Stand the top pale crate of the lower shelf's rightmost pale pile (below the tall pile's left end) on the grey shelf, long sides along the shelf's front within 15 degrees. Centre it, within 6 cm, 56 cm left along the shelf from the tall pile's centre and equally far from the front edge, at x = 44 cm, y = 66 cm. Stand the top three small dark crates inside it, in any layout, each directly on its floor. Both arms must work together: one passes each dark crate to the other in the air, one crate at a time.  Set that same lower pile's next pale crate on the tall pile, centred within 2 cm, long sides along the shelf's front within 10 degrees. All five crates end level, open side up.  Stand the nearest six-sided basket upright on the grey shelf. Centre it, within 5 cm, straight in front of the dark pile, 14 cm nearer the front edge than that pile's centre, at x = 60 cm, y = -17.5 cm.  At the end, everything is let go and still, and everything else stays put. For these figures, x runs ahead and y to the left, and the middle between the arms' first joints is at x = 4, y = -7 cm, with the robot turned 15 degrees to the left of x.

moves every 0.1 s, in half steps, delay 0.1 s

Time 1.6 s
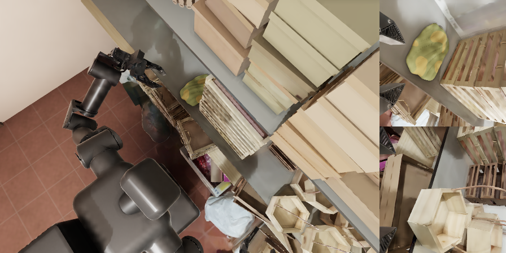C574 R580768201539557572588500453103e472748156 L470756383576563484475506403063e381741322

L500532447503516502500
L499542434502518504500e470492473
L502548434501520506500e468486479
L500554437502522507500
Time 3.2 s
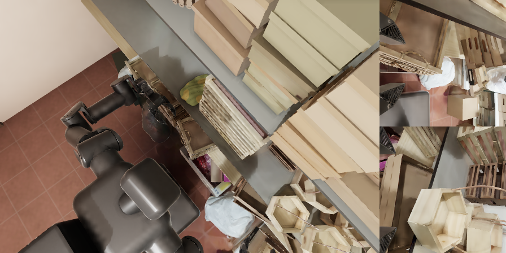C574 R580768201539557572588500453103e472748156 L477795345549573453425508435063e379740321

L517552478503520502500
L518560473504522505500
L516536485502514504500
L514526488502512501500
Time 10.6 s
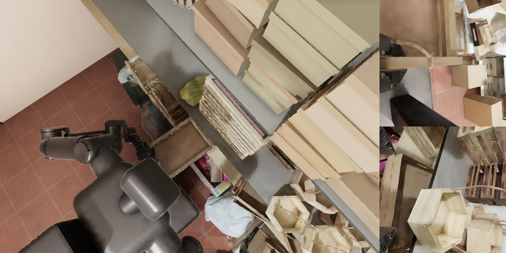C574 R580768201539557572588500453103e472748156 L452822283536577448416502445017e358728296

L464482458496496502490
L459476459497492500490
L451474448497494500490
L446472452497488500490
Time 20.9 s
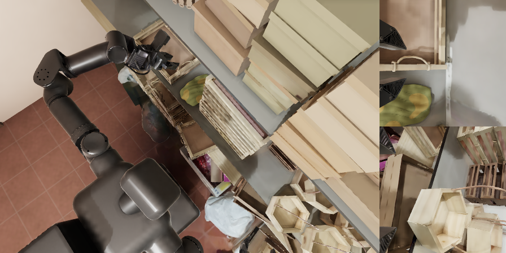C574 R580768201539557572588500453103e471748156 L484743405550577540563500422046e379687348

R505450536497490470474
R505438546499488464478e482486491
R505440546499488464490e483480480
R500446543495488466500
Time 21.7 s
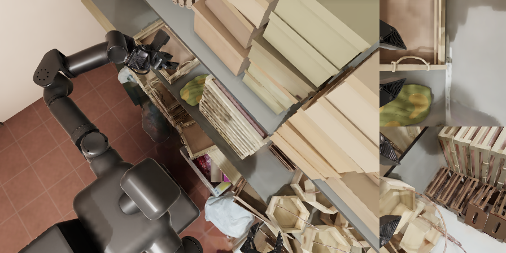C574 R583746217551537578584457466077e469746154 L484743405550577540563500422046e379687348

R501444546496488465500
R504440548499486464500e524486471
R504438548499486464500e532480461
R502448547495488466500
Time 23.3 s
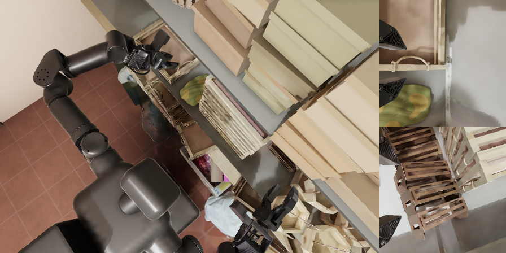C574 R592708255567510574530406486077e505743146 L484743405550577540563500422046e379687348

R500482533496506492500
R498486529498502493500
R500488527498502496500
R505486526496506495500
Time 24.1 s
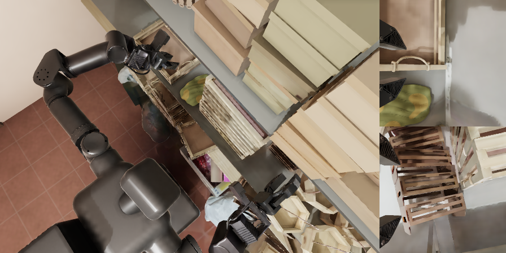C574 R594702265575508565519402490077e526742156 L484743405550577540563500422046e379687348

R504488528498504496500
R502488527496504495500
R506486525495508494500
R507486530496506495500
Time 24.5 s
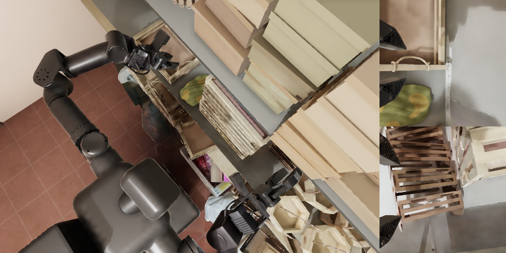C574 R595700269579506561514401492077e533744165 L484743405550577540563500422046e379687348

R506484532496506495500e516516562
R506484529496508495500e511516561
R504488528496506495500
R505488526498504493500
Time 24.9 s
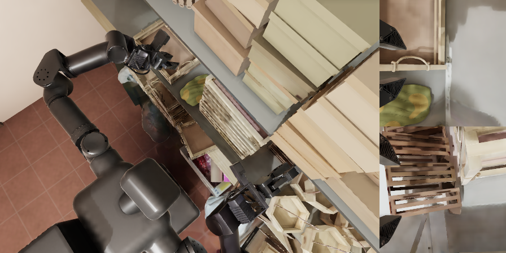C574 R597697274583505556510401494077e536746177 L484743405550577540563500422046e379687348

R502492517
R502494514498504499500
R504492515497504498500
R503492520498504496500
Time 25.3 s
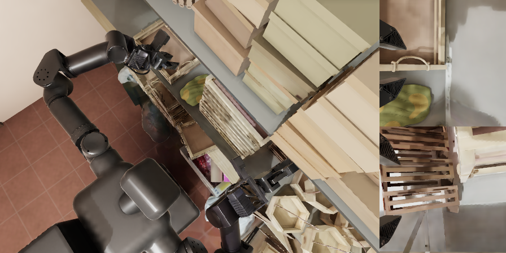C574 R598695278584504554507400495077e538747183 L484743405550577540563500422046e379687348

R504492515498504496500
R502496517497502498500
R503494512497502498500
R502494511497504498500
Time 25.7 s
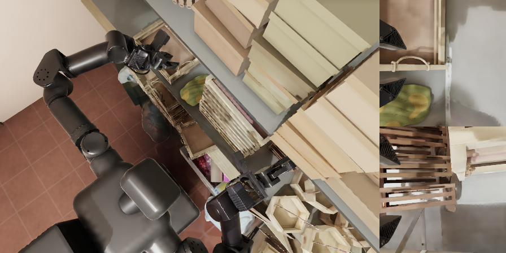C574 R598694280586502551505400497077e539747188 L484743405550577540563500422046e379687348

R503494510
R502496511500502497500
R501496508
R500498510498502499500
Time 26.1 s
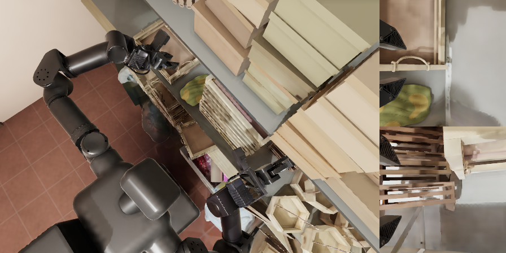C574 R599693282587502549503400498077e539748191 L484743405550577540563500422046e379687348

R501496508
R502496511498502499500
R503496510
R503496510498502496500
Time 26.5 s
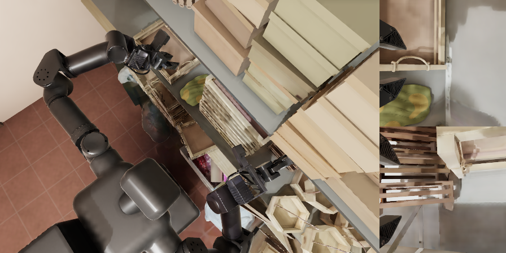C574 R599692283588501548502400498077e540748194 L484743405550577540563500422046e379687348

R501496508
R501498508
R501496508498502499500
R501496506
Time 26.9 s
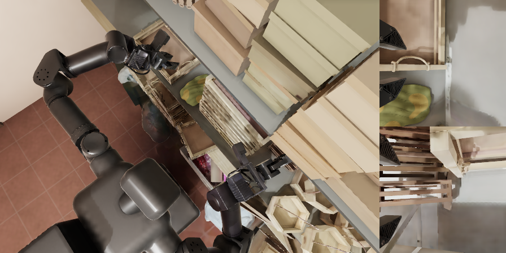C574 R600692285589500547500400499077e540748195 L484743405550577540563500422046e379687348

R499498504
hold
hold
hold
R508500506500500500481
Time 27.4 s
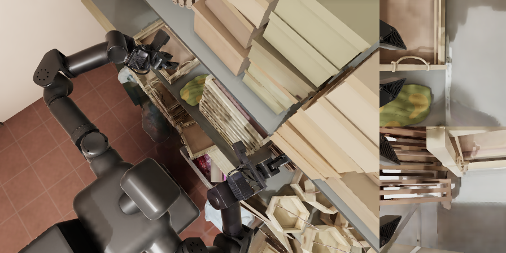C574 R600691285589500546500400500077e540747197 L484743405550577540563500422046e379687348

R518498509500500500481
R523496510500500500485
R521494506500500500495
R519494504
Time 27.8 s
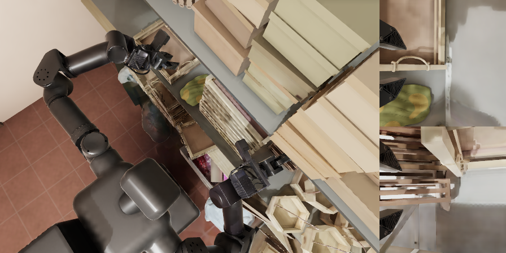C574 R603691287589501547501400500059e541747197 L484743405550577540563500422046e379687348

R518494503
R512496501
R510496503
R512498504
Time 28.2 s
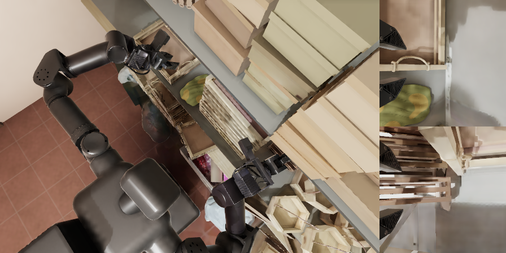C574 R605691288588501547501400500059e542746198 L484743405550577540563500422046e379687348

R512498504
R510498503
R510498503
R510498503
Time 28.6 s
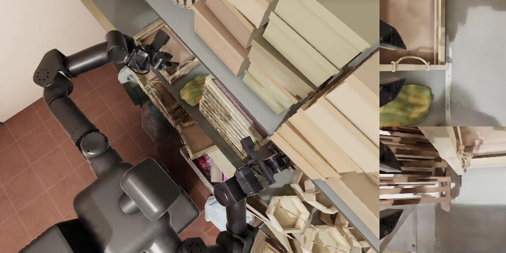C574 R607691289588501547500400500059e543745199 L484743405550577540563500422046e379687348

R509498502
R509498502
R509498502
R508498503
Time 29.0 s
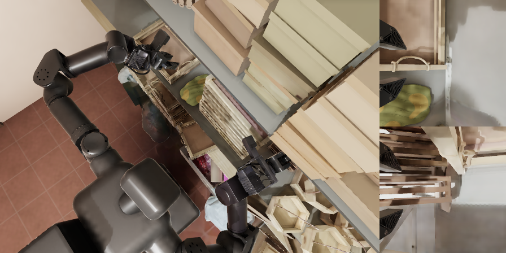C574 R609691290588501547500400500059e543745199 L484743405550577540563500422046e379687348

R508498503
R510498503
R509498502
R509496502
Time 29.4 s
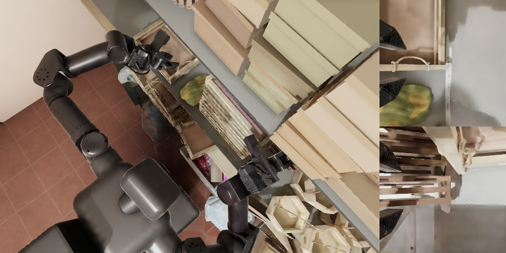C574 R611691291588501547500400500059e543744200 L484743405550577540563500422046e379687348

R508498503
R504498501
hold
hold
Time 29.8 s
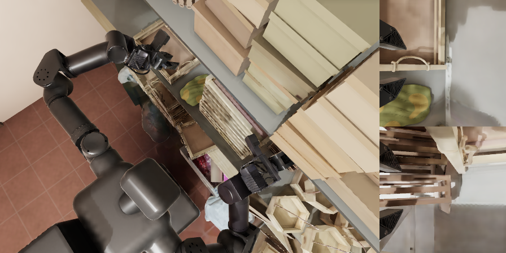C574 R611691291589501546500400500059e544744200 L484743405550577540563500422046e379687348

hold
R501498498501500498460
R501498498501500498460
R501502498500502500460
R501502498500502500460
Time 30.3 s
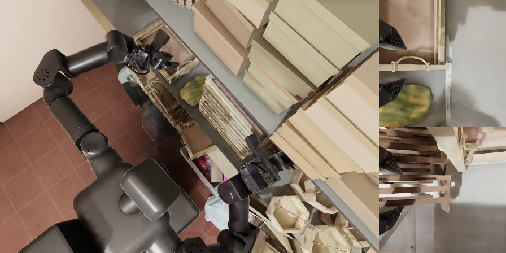C574 R612690291589500546500400500049e544744200 L484743405550577540563500422046e379687348

R500502500500500500460
R499502502500500500460
R500496500
R500490500
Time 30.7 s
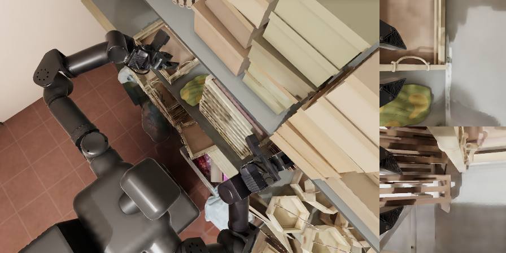C574 R612690291589500546500400500049e544744200 L484743405550577540563500422046e379687348

R500484500
R500476500
R498478496
R494482491
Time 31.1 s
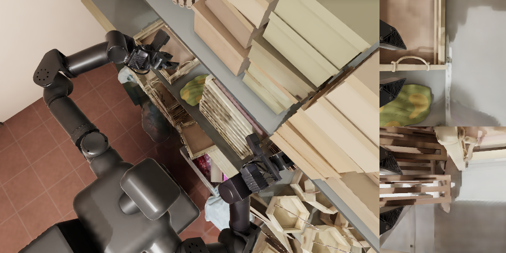C574 R612689291589501546501400500049e545743201 L484743405550577540563500422046e379687348

R486480485
R481476478
R469464464
R461456453
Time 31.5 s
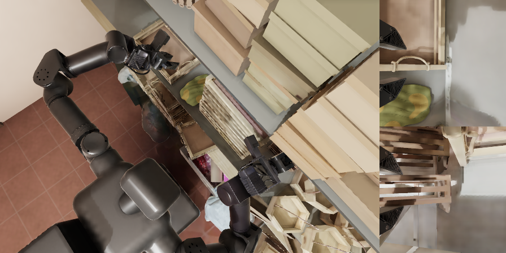C574 R608685288589501546501400500049e546742200 L484743405550577540563500422046e379687348

R447444440
R439438434
R441434433
R442432434
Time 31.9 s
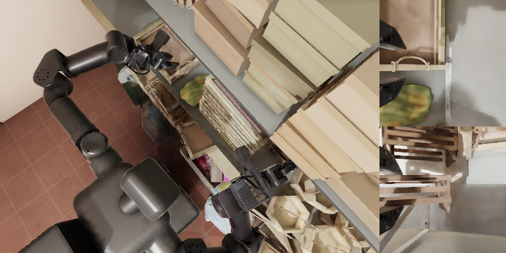C574 R598677276589502546502400501049e548740197 L484743405550577540563500422046e379687348

R466456459e502498507
R488476483e496506509
R500496497
R500496497
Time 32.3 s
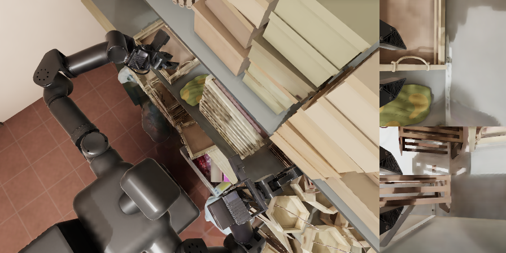C574 R592670270589500546500400500049e549739197 L484743405550577540563500422046e379687348

R500496497
R500496497
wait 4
R499504502e499500494
R496516502499500494490e495504474
R489534502497500488490e487510448
R479558502492498484490e479512422
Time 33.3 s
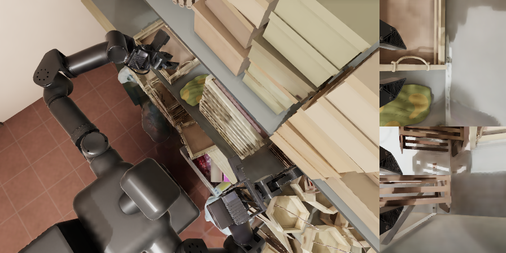C574 R591670269589496545496400499049e548739193 L484743405550577540563500422046e379687348

R466576502492496481490e473508402
R454590495490492480490e467498388
R438600489489488482490e462486378
R426602472491486486490e462470378
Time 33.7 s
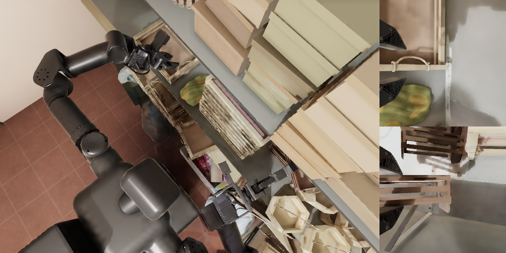C574 R584682268586482548479402501049e543739174 L484743405550577540563500422046e379687348

R419598461491484488490e464454382
R416588449493484492490e466440392
R420572440494484498490e471430406
R430554437494486501490e479422419
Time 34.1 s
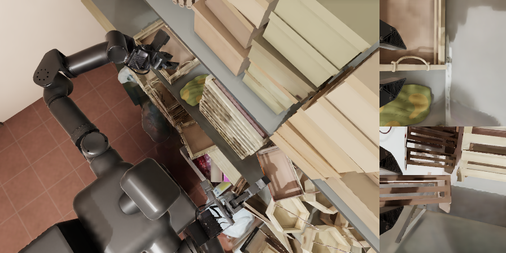C574 R568696258578473557468405499049e537730153 L484743405550577540563500422046e379687348

R441538438495488504490e487424438
R455526446495492504490e494432455
R470518457496496505490e497448470
R485512474e498468483
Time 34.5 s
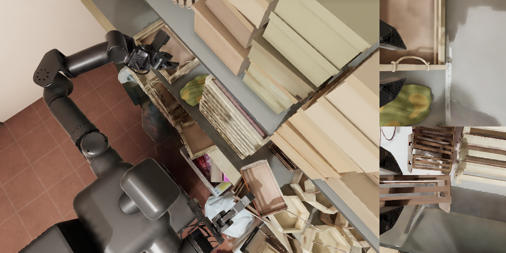C574 R557700246574473562467406498049e534717141 L484743405550577540563500422046e379687348

R496508489e500484493
R500504497
hold
hold
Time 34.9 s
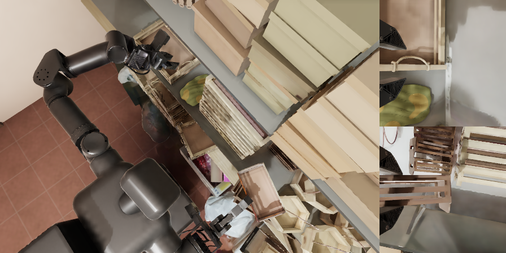C574 R555701244574475563469405499049e533715139 L484743405550577540563500422046e379687348

hold
R496508505498498499490e500500500
R490526523494494495490e494512501
R478552549488490493490e485530504
R468578569485486494490e472552507
R461602585482482494490e462564511
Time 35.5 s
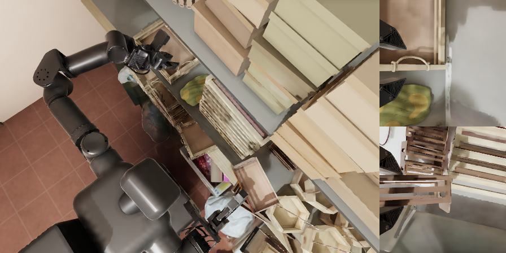C574 R552708251569476568465406502049e531718140 L484743405550577540563500422046e379687348

R452624597480478497490e452570514
R449638601482476501490e444574518
R444648601486474509490e436574522
R442652594488474516490e431570525
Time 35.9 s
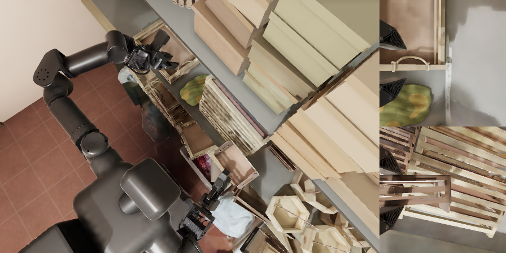C574 R541734272555486582464407508049e522732143 L484743405550577540563500422046e379687348

R442644584493476522490e428564529
R444628571500478527490e427556530
R450608560504482531490e430548530
R458588546508488533490e436538529
